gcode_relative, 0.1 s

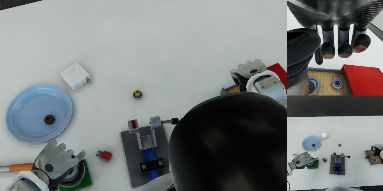R 283 -259 61, -2 -8 -100, -99 15 1, 31, tips -6 -69 136, -7 -114 134, 5 -76 88, 19 -80 85, 30 -85 75. L 195 213 68, 15 13 -98, 64 -77 0, 81, tips -12 51 137, -13 149 129, 7 79 84, 22 81 85, 36 82 77. Camera -32 94 714, 48 -14 -86, -27 -96 0

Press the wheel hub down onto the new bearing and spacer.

T1 G91 G1 X0.0 Y0.0 Z0.0 A0.0 B0.0 C0.0 S34.2
T2 G91 G1 X0.0 Y-0.1 Z-0.5 A0.0 B0.0 C0.0 S83.9
